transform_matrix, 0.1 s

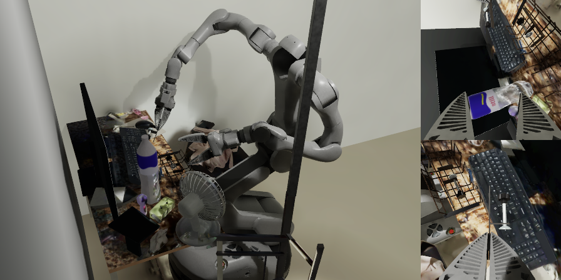R 532 -330 110, 37 23 -90, 88 -41 26, 2. L 501 61 220, 86 -37 -34, -23 30 -92, 107. Camera 881 1421 1241, -28 -78 -56, -94 34 0
right matrix: 0.306 0.875 0.375 0.532 0.883 -0.408 0.231 -0.330 0.355 0.260 -0.898 0.110; gripper: 0.002
left matrix: -0.445 -0.234 0.864 0.501 -0.878 0.304 -0.369 0.061 -0.177 -0.923 -0.341 0.220; gripper: 0.107

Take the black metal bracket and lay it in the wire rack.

right matrix: 0.267 0.862 0.432 0.549 0.897 -0.386 0.216 -0.322 0.353 0.330 -0.876 0.112; gripper: 0.000
left matrix: -0.502 -0.207 0.840 0.522 -0.842 0.341 -0.419 0.031 -0.200 -0.917 -0.345 0.220; gripper: 0.106
